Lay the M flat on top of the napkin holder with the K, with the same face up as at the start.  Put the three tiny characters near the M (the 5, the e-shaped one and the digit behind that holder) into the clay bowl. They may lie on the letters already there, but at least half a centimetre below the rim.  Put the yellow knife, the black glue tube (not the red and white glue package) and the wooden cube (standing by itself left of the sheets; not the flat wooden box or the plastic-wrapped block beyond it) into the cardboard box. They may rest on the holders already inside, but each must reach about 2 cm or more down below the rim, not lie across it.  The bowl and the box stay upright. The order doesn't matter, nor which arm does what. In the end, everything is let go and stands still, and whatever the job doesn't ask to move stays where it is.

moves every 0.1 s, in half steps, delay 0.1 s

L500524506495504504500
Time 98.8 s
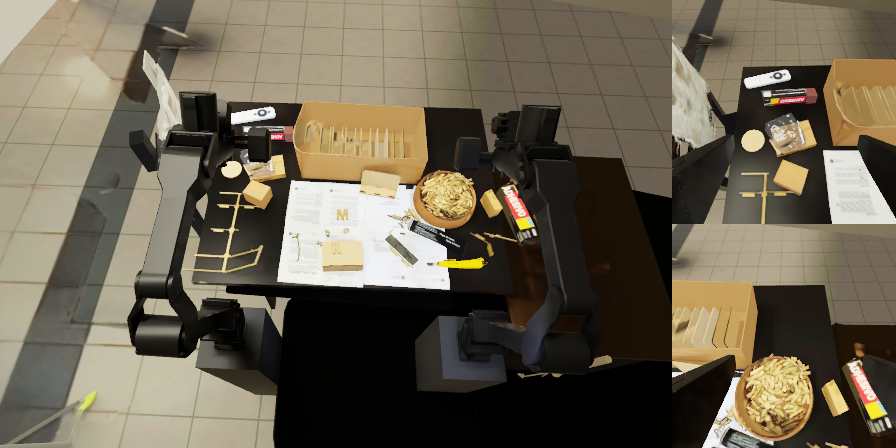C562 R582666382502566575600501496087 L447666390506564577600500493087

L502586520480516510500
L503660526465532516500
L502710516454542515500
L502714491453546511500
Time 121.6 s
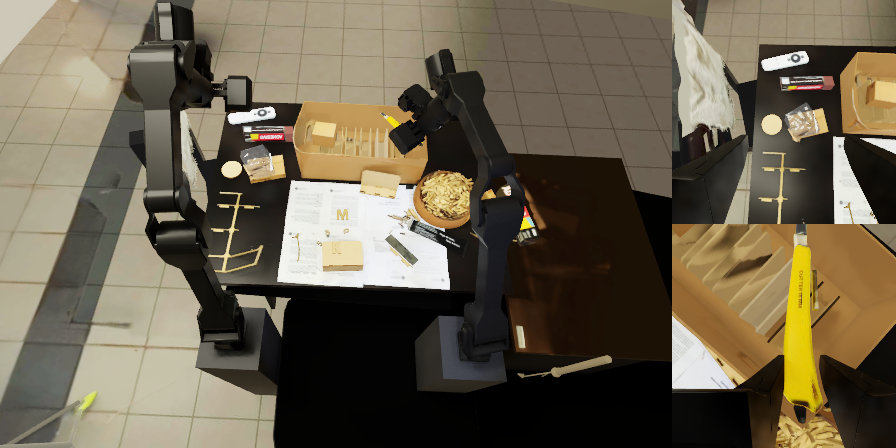C562 R547698416477593530577499563020 L439652400501584555600500498067

R488516516
R499502502
hold
hold
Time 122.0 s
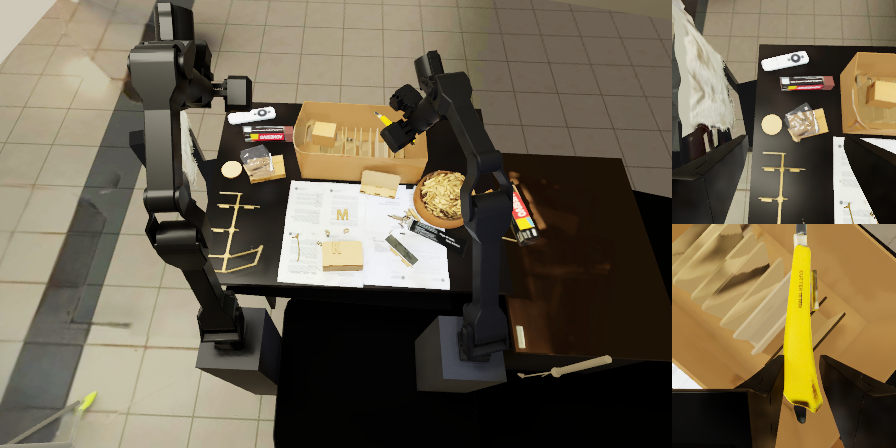C562 R544701420477593530578499563020 L439652400501584555600500498067

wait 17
R499510502498502499500
R497522505496502499500
R497530503494500500500
R499530502493500498500
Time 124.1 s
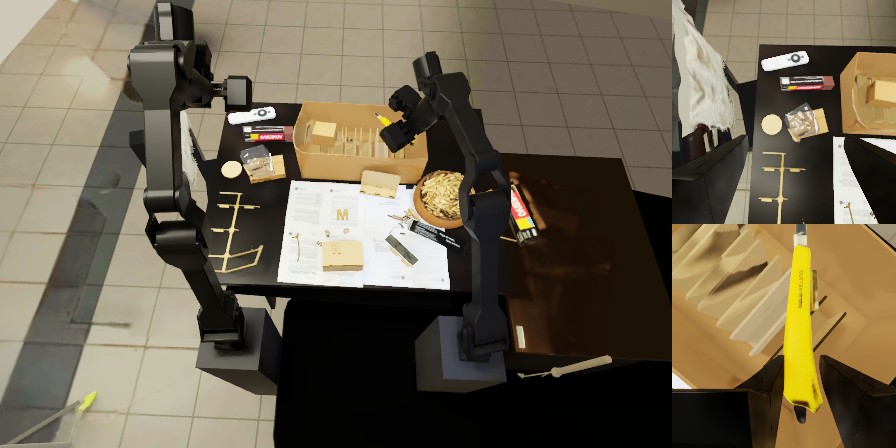C562 R544703420478593529578499562020 L439652400501584555600500498067

R497530503495500497500
R497528505496500499500
R497526503494500500500
R497522503
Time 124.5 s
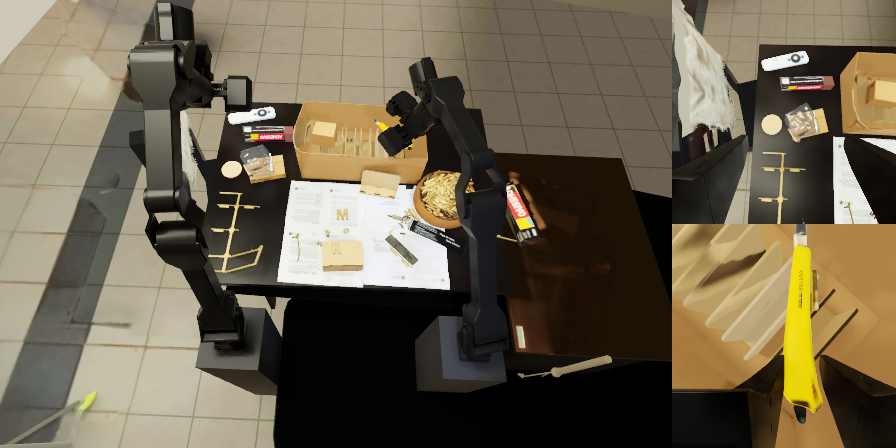C562 R544709421479594526578501562020 L439652400501584555600500498067

R498512501498500499516
R500506500500500500516
R500502500500500500510
hold
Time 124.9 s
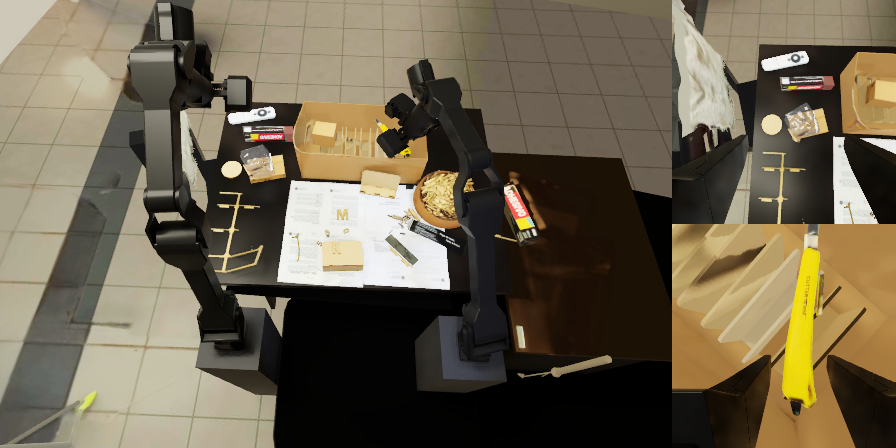C562 R544711421479595524578501562036 L439652400501584555600500498067

hold
hold
hold
R501482498502498499500
R505464495504498501500
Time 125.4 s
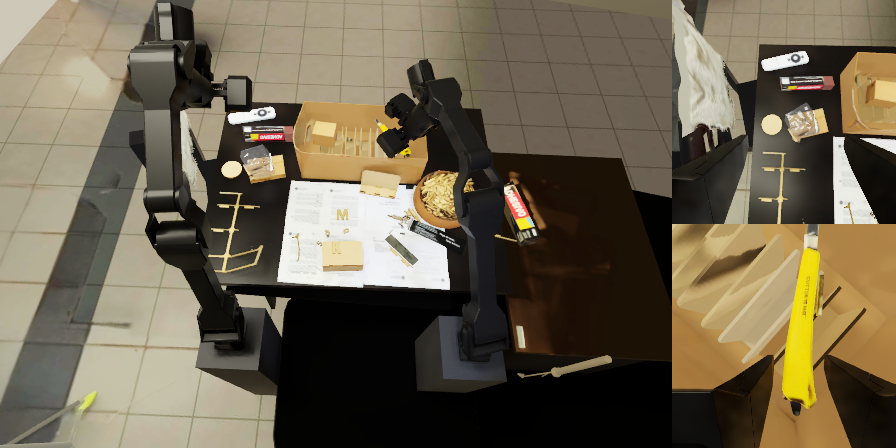C562 R544710421479595524578501562034 L439652400501584555600500498067

R507430490513492503507
R509408489522484504507
R508404485524482506508
R508412483524484506500
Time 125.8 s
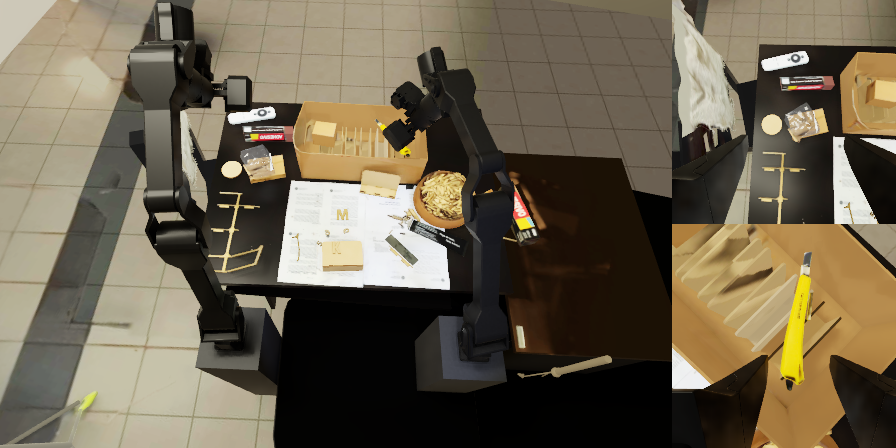C562 R545696419475591533574496568042 L439652400501584555600500498067

R506452490513490503500
R501482496504496501500
hold
hold
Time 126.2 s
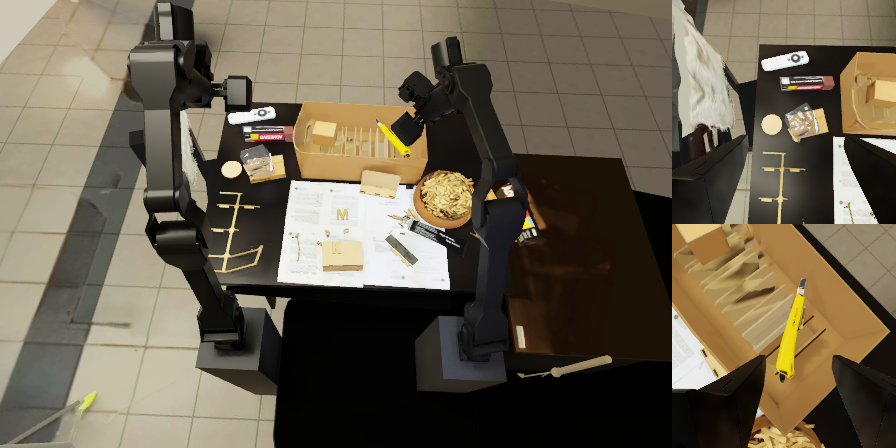C562 R546687418471588538570492571045 L439652400501584555600500498067

hold
R502502499
R504504493500498500500
R513504486499496498500
R521508478499496498500
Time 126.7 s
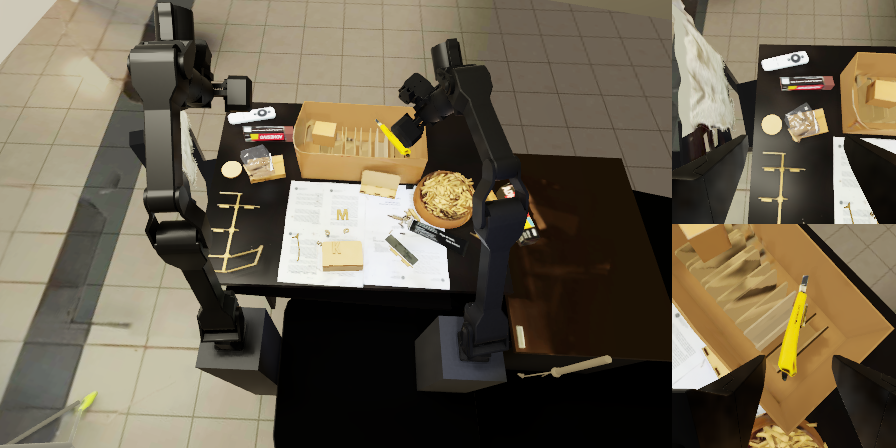C562 R546688417471588538570492571045 L439652400501584555600500498067

R525512470499494498500
R528516461499492498500
R530518452499490498500
R532524443499490498500
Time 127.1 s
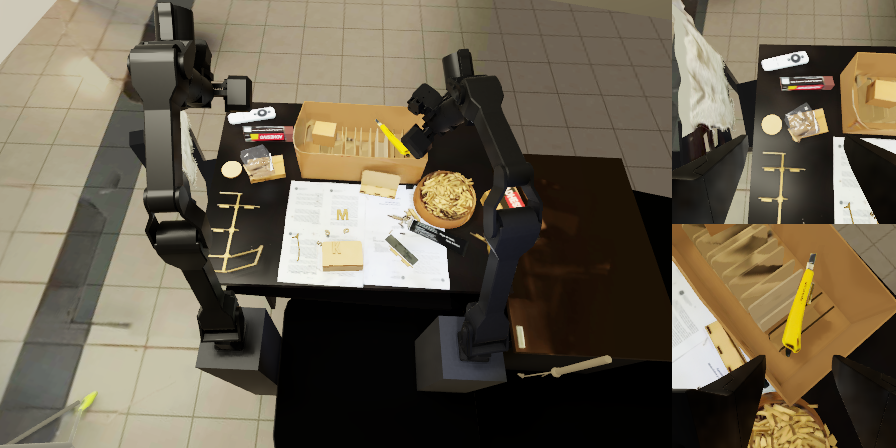C562 R551690410470588536566492575045 L439652400501584555600500498067

R534528436499490498500
R533534433499488498500
R531540427499488498500
R530544421500488500500
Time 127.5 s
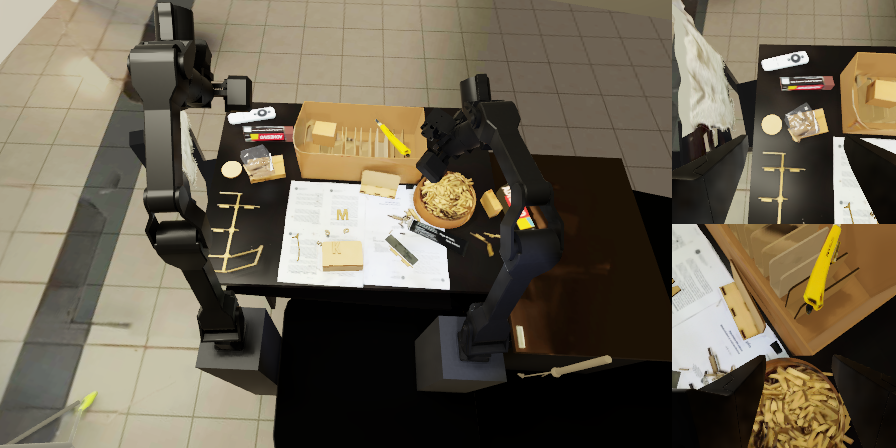C562 R558696397468589533560492580045 L439652400501584555600500498067

R526548416500490500500
R524552416502490499500
R520552417502490499500
R515552419500490500500
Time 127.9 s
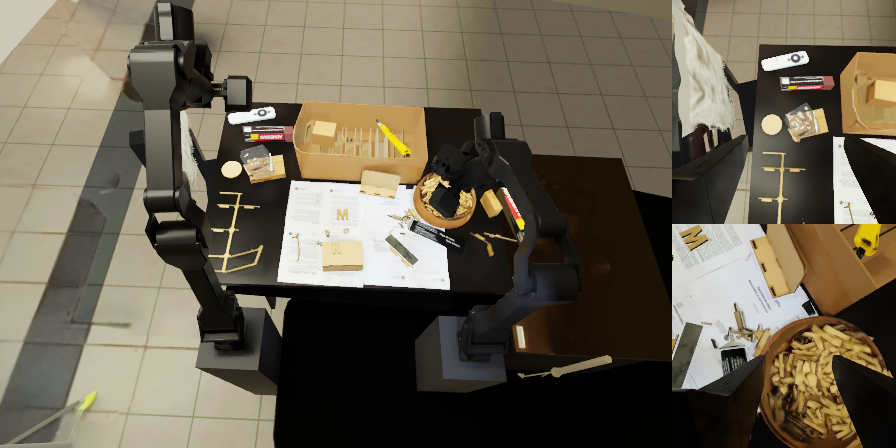C562 R563705380465588531554492584045 L439652400501584555600500498067

R512550424500490500500
R508546431502492499500
R507542442502494499500
R503534453501494502500
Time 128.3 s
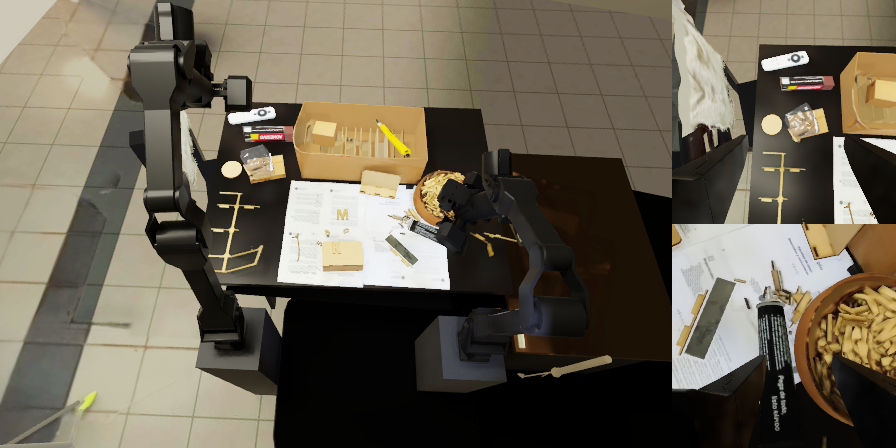C562 R565714365463588530549492587045 L439652400501584555600500498067

R502526464
R503514481
R500506494
hold
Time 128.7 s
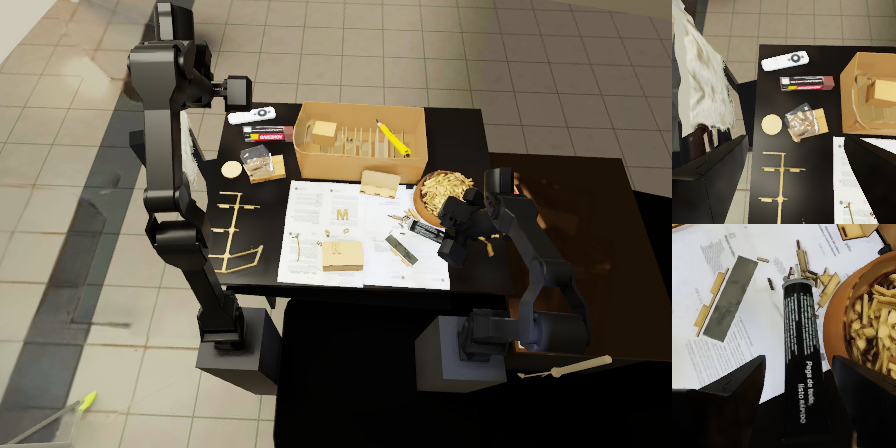C562 R566718359461588529547492588045 L439652400501584555600500498067

hold
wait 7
R499510502
R495518505502500501500
R496524507
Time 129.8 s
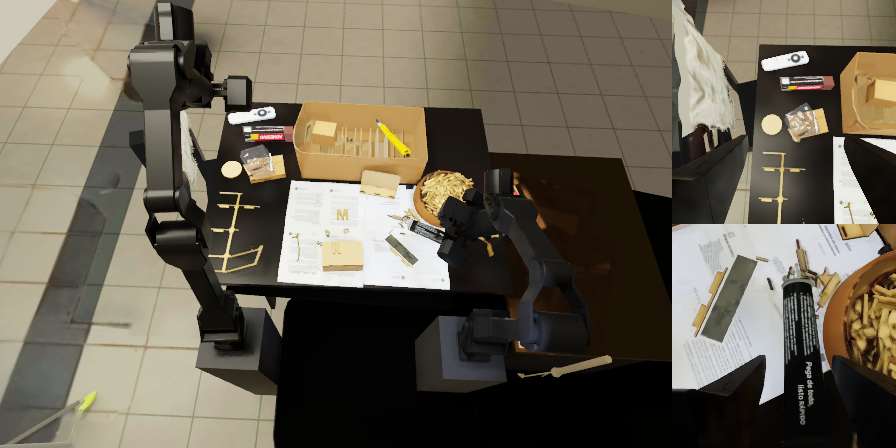C562 R565719359461587529547491588045 L439652400501584555600500498067

R496524507504500501500
R491524507
R490524509
R490524509
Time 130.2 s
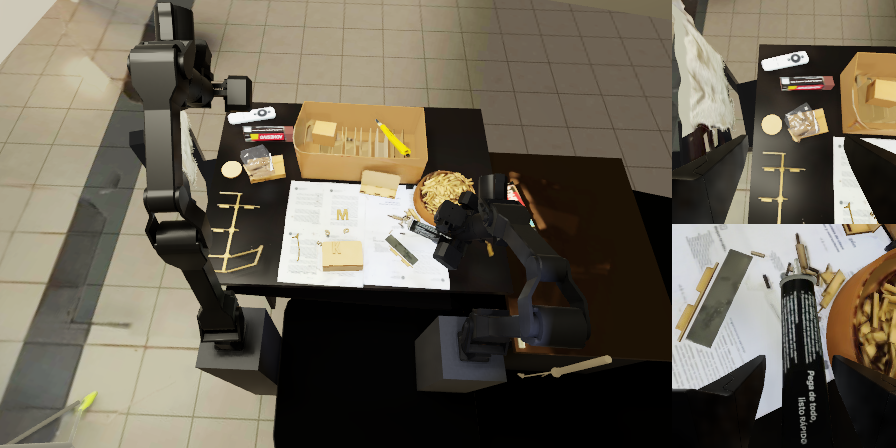C562 R564724361461586531547490588045 L439652400501584555600500498067

R490522509
R491522507
R492520508
R493518506
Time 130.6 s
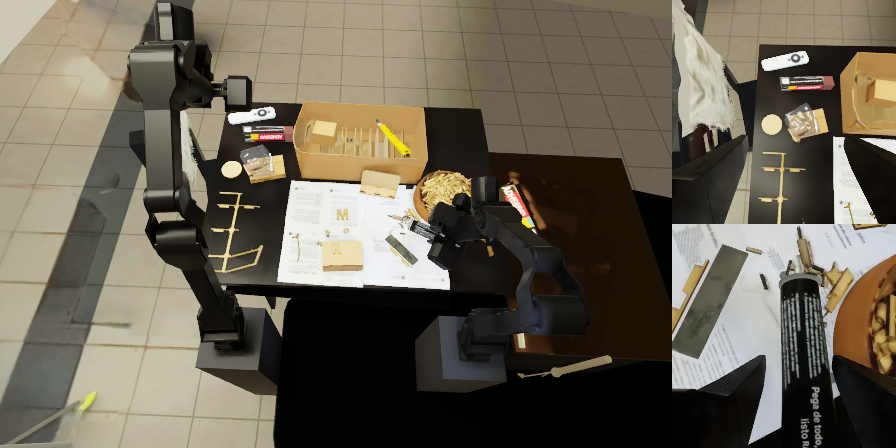C562 R562728362461586531547490588045 L439652400501584555600500498067

R496514507
R497508503500500500494
R499502502500500500494
R500502500498500501488
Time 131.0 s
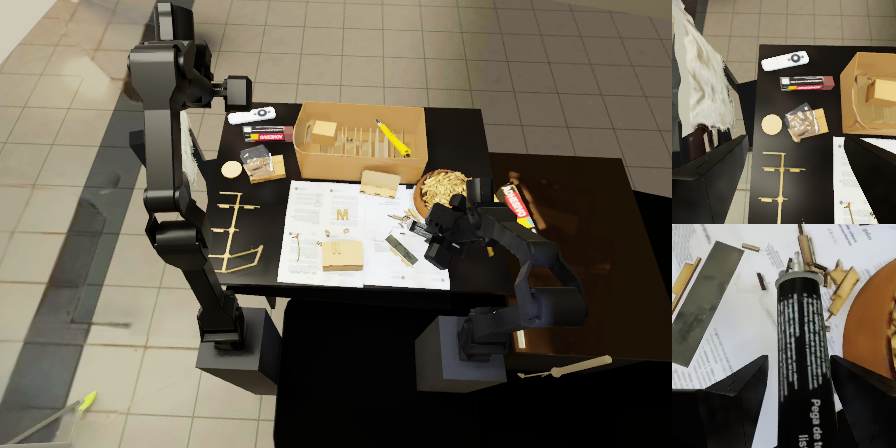C562 R561731363461586531547490588040 L439652400501584555600500498067

R500500500500500500488
R500500500500502500488
R500500500500500500488
R500500500500500500488
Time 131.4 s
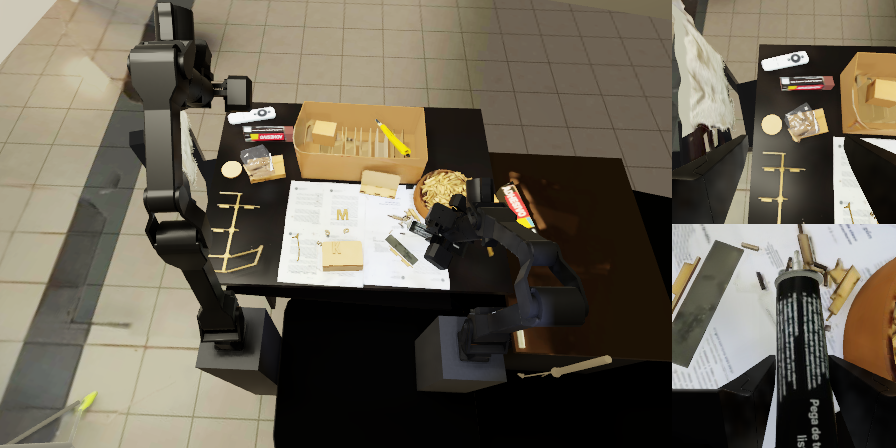C562 R561731363461587531547490587031 L439652400501584555600500498067

R502500499500500500488
R500500500500500500494
R500500500500500500494
R500480500500500500494
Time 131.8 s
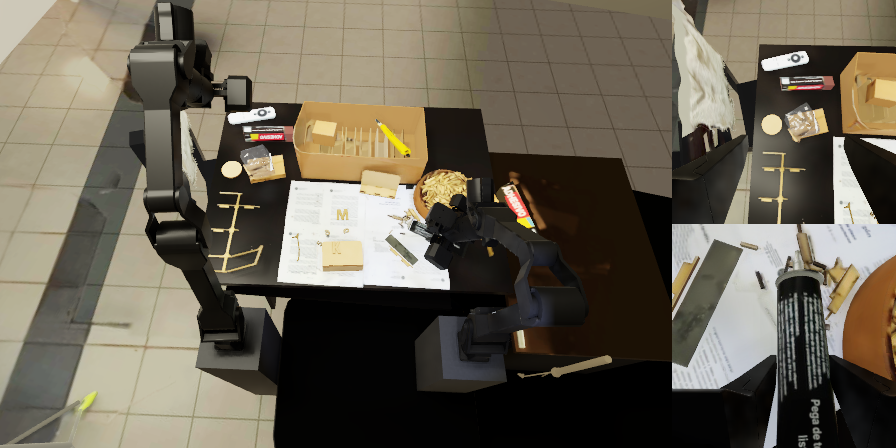C562 R561731363461587531548490587030 L439652400501584555600500498067

R500462500501502502504
R499428502502506506500
R497402505504510507500
R484396525505512509500
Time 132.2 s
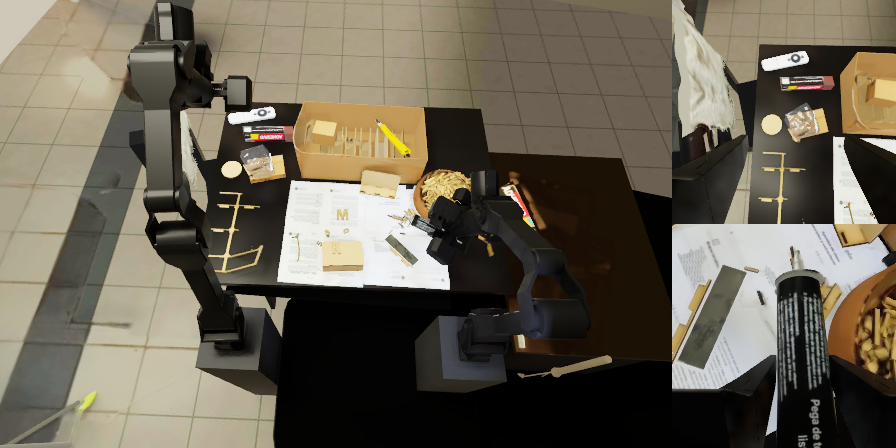C562 R561721364460586533550490586031 L439652400501584555600500498067

R473404543503512510500
R461412561503512510500
R457420568503512510500
R454424573503514510500
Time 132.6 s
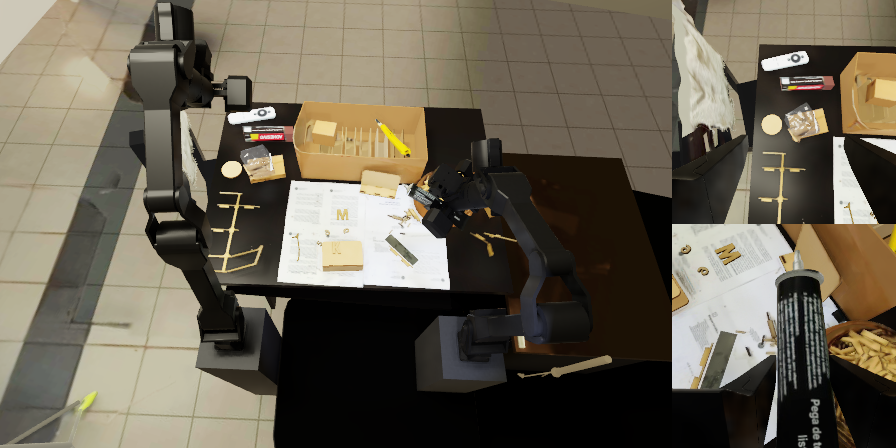C562 R555702374458582538558492581031 L439652400501584555600500498067

R454424571503514510500
R456424571503512510500
R456422571505512509500
R454424571505512509500
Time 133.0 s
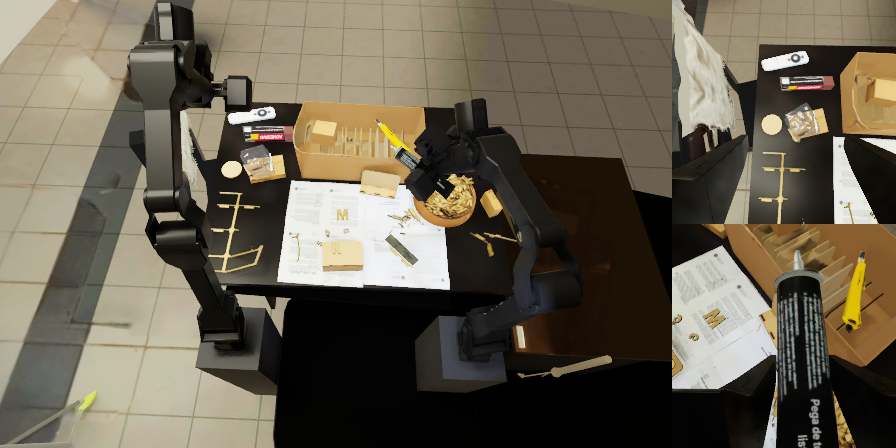C562 R546688389457579544565494576031 L439652400501584555600500498067

R454424573503512510500
R457426568502512508500
R462430565502512508500
R477462536501506504500
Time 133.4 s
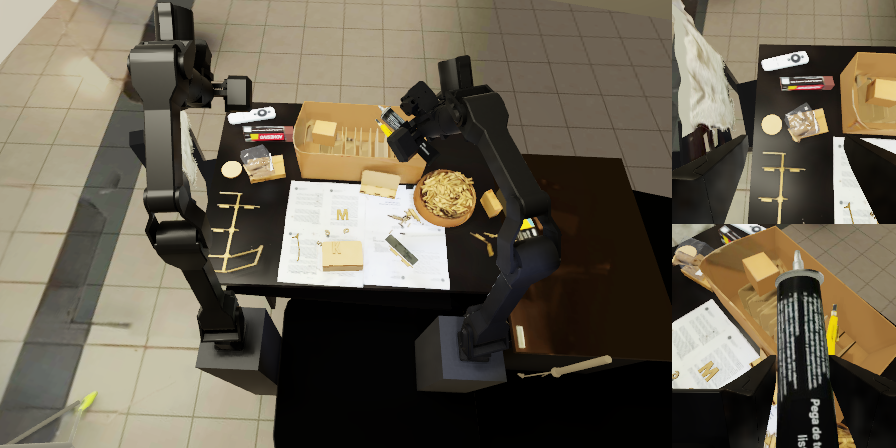C562 R537673403457576549572496570031 L439652400501584555600500498067

R493488512
hold
hold
hold
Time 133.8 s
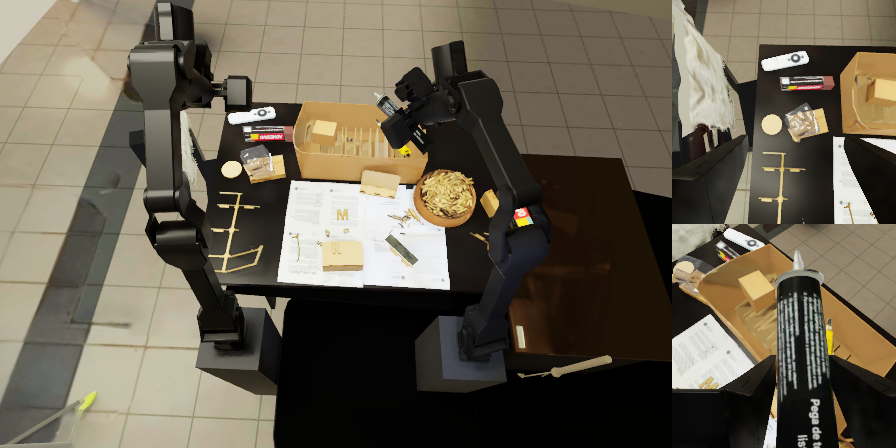C562 R535670406457575550573497568031 L439652400501584555600500498067

hold
R493506512
R474524547501502502500
R452550588501504502500
R435572610501504504500
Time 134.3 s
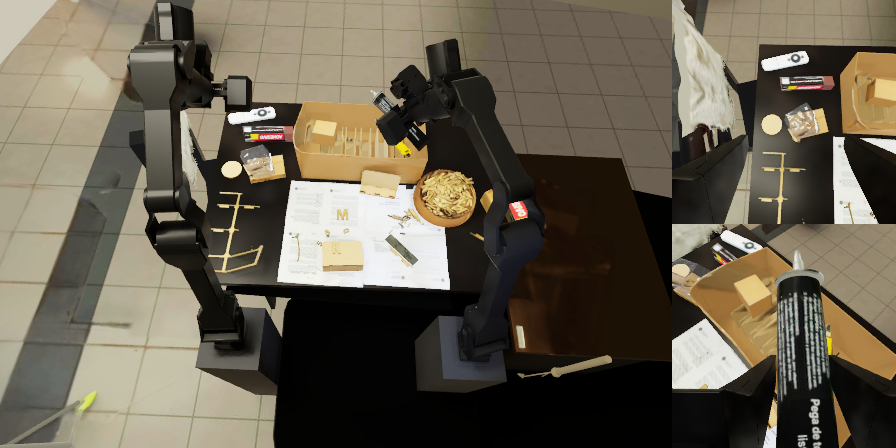C562 R532674413457575550573496568031 L439652400501584555600500498067

R430584607
R438580588501504502500
R458558556
R484524523
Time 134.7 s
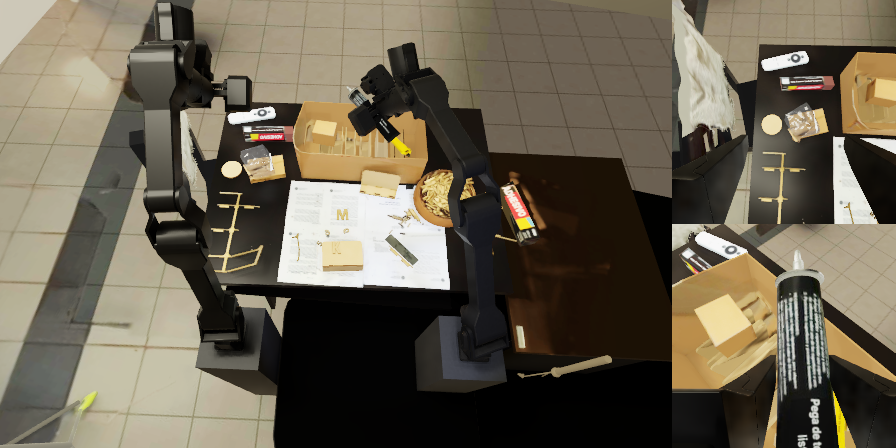C562 R519690431458575551575497566031 L439652400501584555600500498067

R499506504
hold
hold
hold
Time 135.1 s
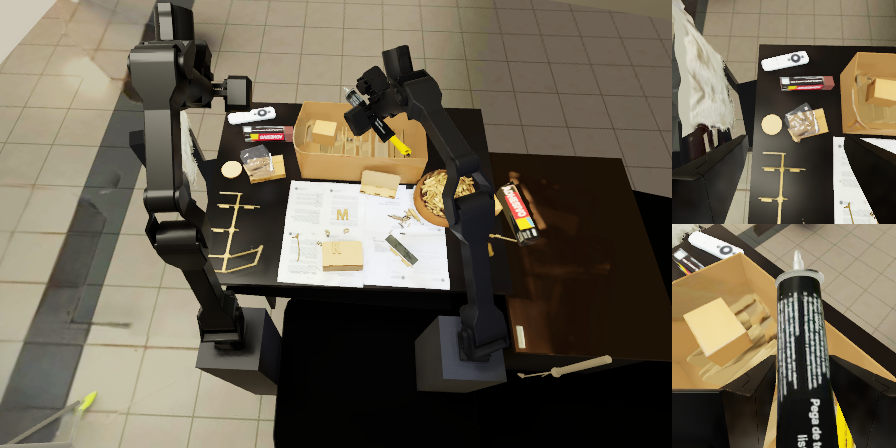C562 R518692433458574552576497565031 L439652400501584555600500498067

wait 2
R500510500
R500522500496500499500
R500528500493500498500
R500526500493500498500
